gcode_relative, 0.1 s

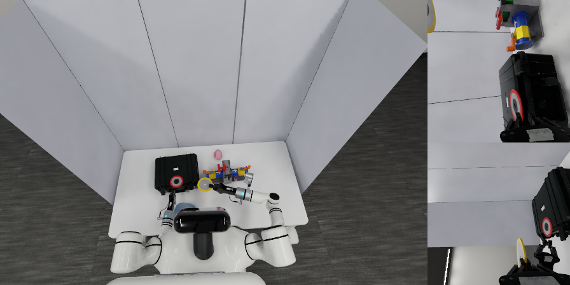R 336 -27 283, 29 96 0, 1 0 -100, 3. L 376 191 136, 98 -10 -18, -18 2 -98, 19. Camera -125 -44 1376, 56 -1 -83, -4 -100 -2

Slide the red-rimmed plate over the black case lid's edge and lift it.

T1 G91 G1 X0.0 Y0.0 Z0.0 A0.0 B0.0 C0.0 S0.0
T2 G91 G1 X2.8 Y-0.3 Z-1.1 A0.0 B0.0 C0.0 S19.7
